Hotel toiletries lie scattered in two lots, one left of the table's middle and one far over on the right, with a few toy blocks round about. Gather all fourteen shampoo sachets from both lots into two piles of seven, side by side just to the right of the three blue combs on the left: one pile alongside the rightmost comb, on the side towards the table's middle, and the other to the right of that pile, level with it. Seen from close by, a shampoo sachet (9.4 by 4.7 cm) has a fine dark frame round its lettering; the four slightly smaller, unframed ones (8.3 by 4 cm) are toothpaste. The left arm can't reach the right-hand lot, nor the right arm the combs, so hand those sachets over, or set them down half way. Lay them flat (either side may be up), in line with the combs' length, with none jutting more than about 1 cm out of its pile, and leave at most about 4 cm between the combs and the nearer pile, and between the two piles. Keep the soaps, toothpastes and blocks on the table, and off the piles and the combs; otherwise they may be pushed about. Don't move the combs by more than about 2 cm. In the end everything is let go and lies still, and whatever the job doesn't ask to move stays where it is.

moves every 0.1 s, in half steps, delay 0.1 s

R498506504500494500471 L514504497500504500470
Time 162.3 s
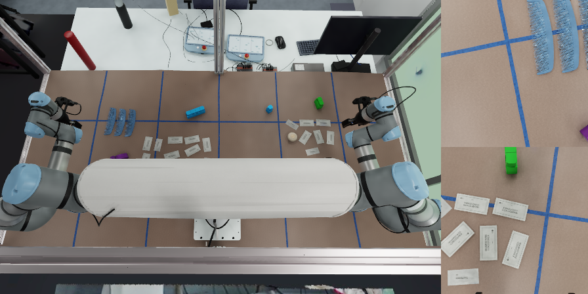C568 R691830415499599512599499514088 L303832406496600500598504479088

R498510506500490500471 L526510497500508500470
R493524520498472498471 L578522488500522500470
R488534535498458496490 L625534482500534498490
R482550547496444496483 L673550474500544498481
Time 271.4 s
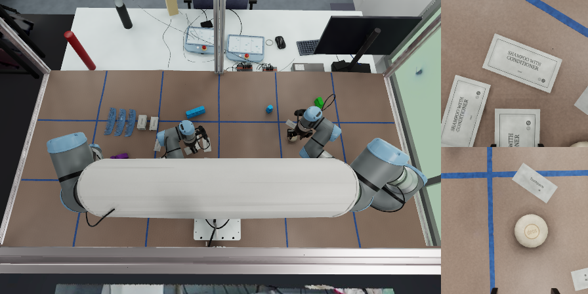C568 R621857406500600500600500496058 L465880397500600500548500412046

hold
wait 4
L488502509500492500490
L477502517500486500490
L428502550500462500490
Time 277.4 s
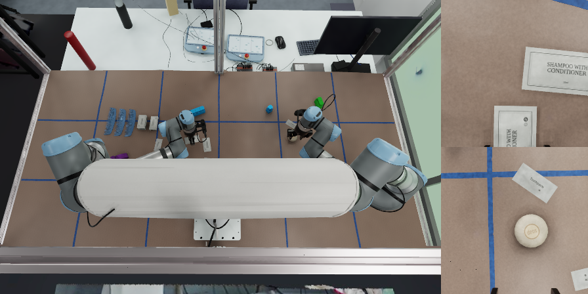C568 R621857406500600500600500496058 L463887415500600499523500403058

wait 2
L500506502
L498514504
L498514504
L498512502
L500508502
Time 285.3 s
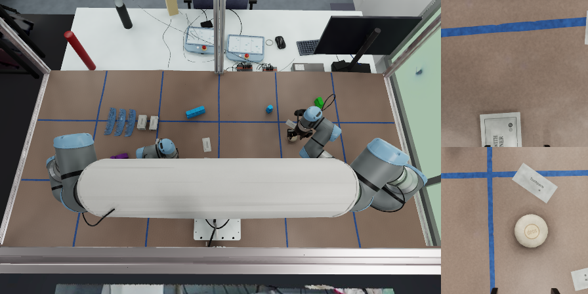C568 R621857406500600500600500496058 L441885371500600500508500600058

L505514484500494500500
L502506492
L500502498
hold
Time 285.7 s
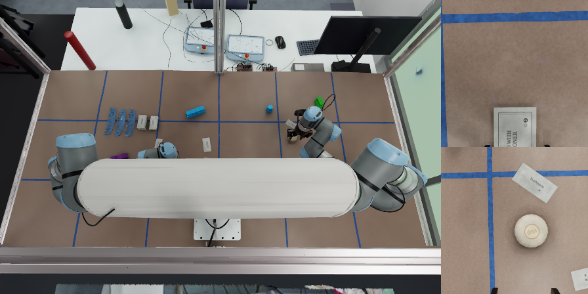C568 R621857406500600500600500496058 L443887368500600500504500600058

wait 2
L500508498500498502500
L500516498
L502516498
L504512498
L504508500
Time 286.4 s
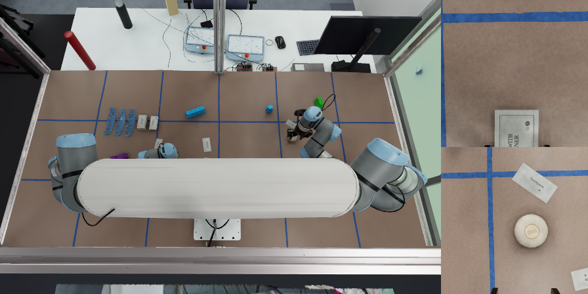C568 R621857406500600500600500496058 L442888368500600500503500600058

L504504500
L504500500500498500481
L504498500500498500481
L502498500500498500474
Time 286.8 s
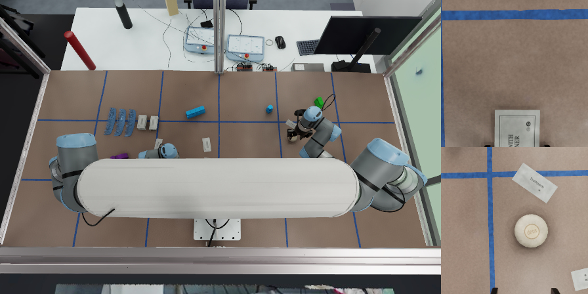C568 R621857406500600500600500496058 L443889368499600500503500600058

L500498500500500500474
L500484500500500500480
L500472500500500500482
L500450500500500500478
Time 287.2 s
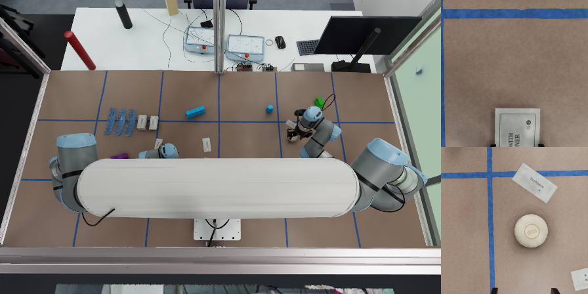C568 R621857406500600500600500496058 L443889368499600500503500600046

L498434500500500500478
L496444502500500500478
L496458502
L496474502
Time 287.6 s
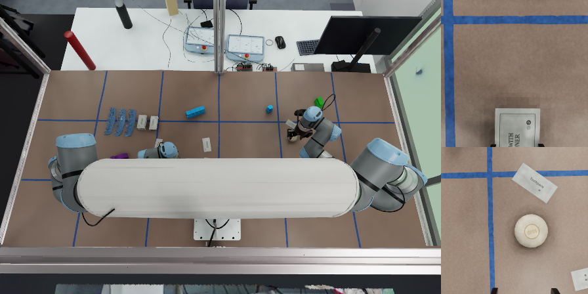C568 R621857406500600500600500496058 L443883368500600500503500600046

L496486502
L496494502
L496498502
L498500500
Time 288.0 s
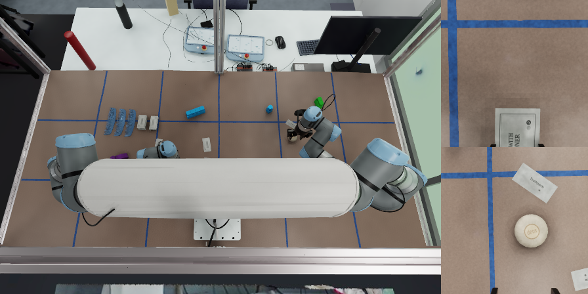C568 R621857406500600500600500496058 L443880368500600500503500600046

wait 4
L495502512500510500490
L487502523500518500490
L461502568500548500490
L437500611500574500490
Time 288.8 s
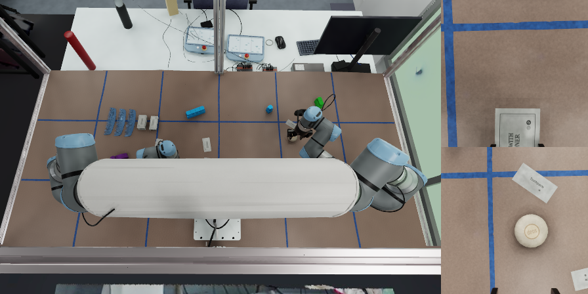C568 R621857406500600500600500496058 L442880369499600500506500600046

L413500650500598500490
L398500679500614500490
L389498698500622498490
L384498706500626498490
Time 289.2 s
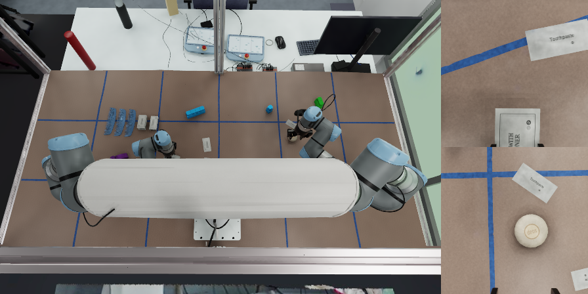C568 R621857406500600500600500496058 L433881385499600500541500591046

L382496710500628498490
L380496712500628500490
L380496712500628500490
L380496712500630500490
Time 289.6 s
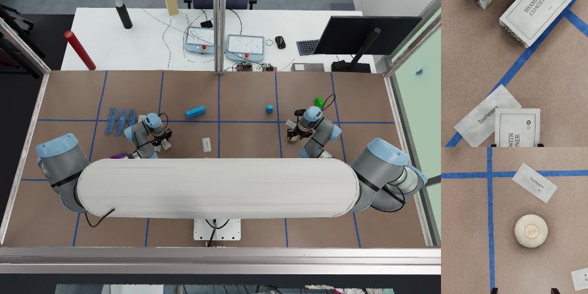C568 R621857406500600500600500496058 L419881410500600500582500558046

L389498694500616500490
L400500675500602500490
L424504634500572500490
L447506597500546500490
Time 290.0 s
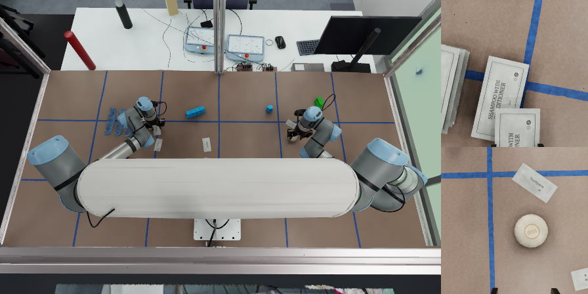C568 R621857406500600500600500496058 L405881433500600500599500512046

L467508560500526500490
L482510533500514498490
L493508518500506498490
L496506510
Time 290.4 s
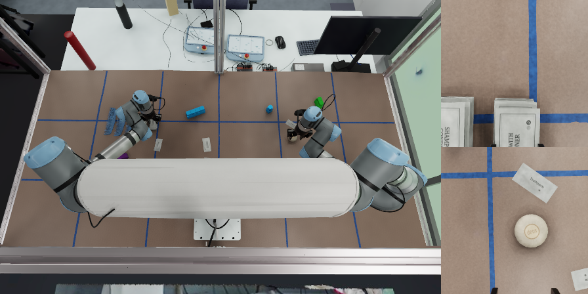C568 R621857406500600500600500496058 L400882442500600500600500497046

L500504506500502500514
L500502504500500500512
L502500504500500500512
L502500502500500500512
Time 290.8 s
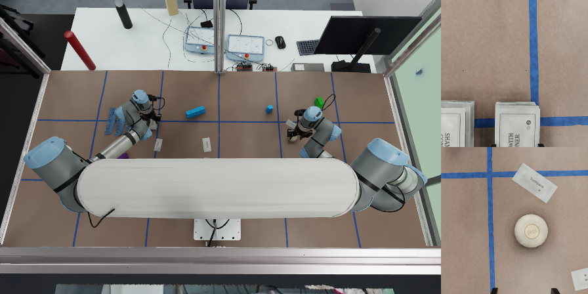C568 R621857406500600500600500496058 L400883442500600500600500496047

L502500502500500500511
hold
hold
hold
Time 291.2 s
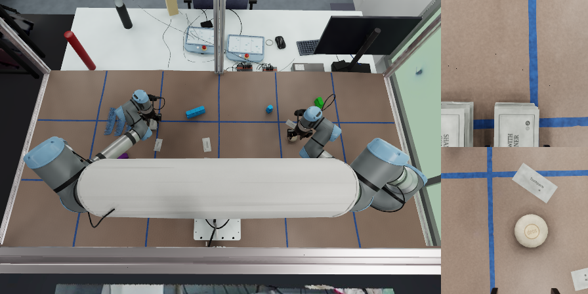C568 R621857406500600500600500496058 L400883442500600500600500496058

hold
L500484500
L500468500
L514462493
L525460487
L576472464500494500500
L624482446500490500500
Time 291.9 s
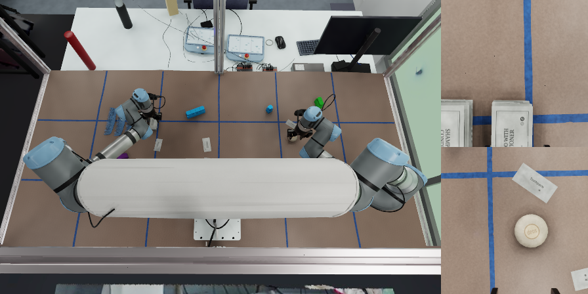C568 R621857406500600500600500496058 L402879442500600500600500496058

L673492424500488500500
L710496412500486500500
L730498403500486500500
L739500398500486500500
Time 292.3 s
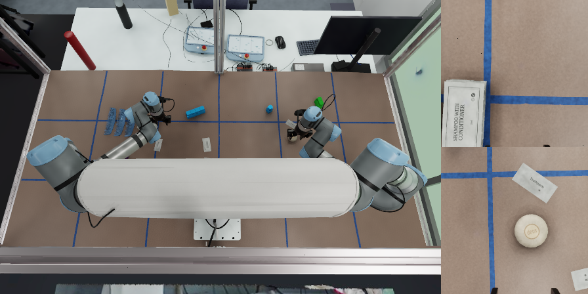C568 R621857406500600500600500496058 L419877435500600500600500501058

L743500396500484500500
L745500394500484500500
L745510392500484500500
L745520392500484500500
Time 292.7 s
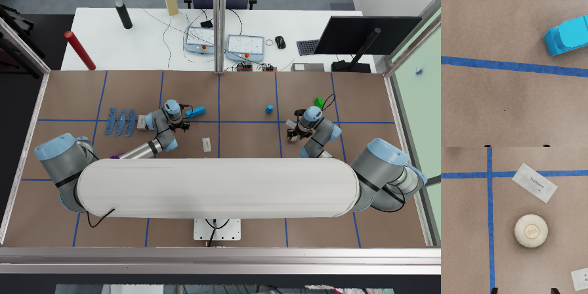C568 R621857406500600500600500496058 L448878423500600500600500508058

L726538401500486500500
L702556410500488500500
L653558431500492500500
L610556449
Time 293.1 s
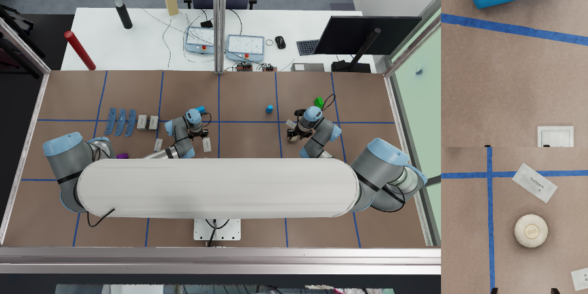C568 R621857406500600500600500496058 L475881412500600500599500514058

L568542467
L539528480
L521516489
L512508493
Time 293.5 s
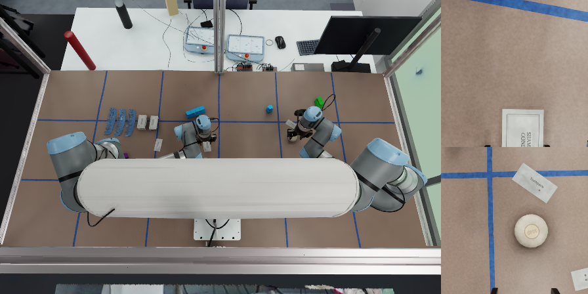C568 R621857406500600500600500496058 L485887408500600500599500515058

L506504496
L504502496
hold
hold
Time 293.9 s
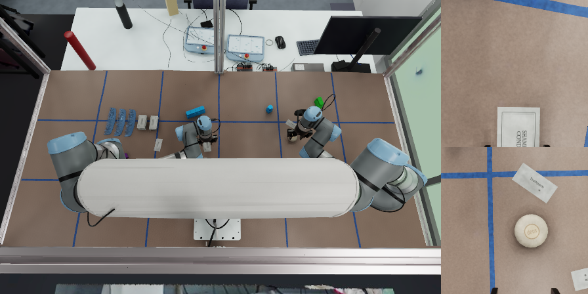C568 R621857406500600500600500496058 L487887407500600500599500515058

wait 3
L500506502
L500514502
L500514502
L500514500
L502510500
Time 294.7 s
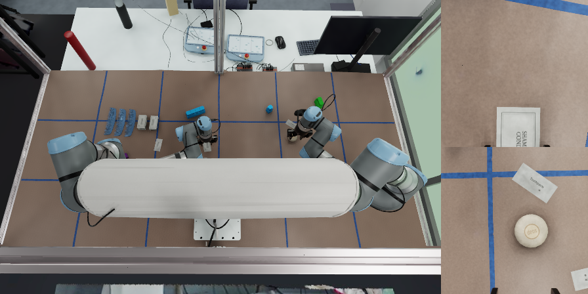C568 R621857406500600500600500496058 L487888407500600500599500515058

L502506500
L502504500500502500481
L500502500500502500481
L500500500500502500474
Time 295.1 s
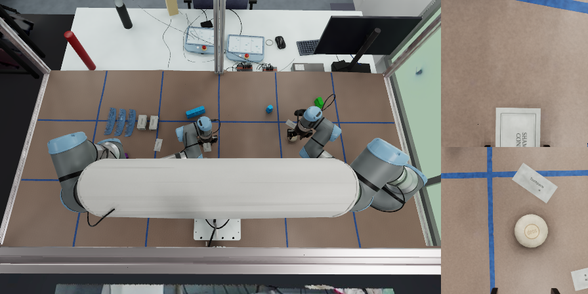C568 R621857406500600500600500496058 L487889407500600500599500515058

L500500500500500500474
L500486500500500500481
L500472500500500500482
L500450500500500500478
